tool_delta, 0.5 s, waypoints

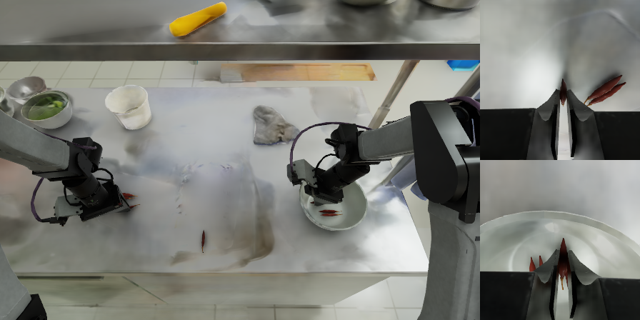R 211 679 341, -45 90 1, 7 2 100, 9. L -331 685 323, 0 100 0, -42 0 91, 8. Camera 700, -1 82 58, 100 1 0

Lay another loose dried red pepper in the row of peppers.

R516502470493501499498 L499502467492497500498
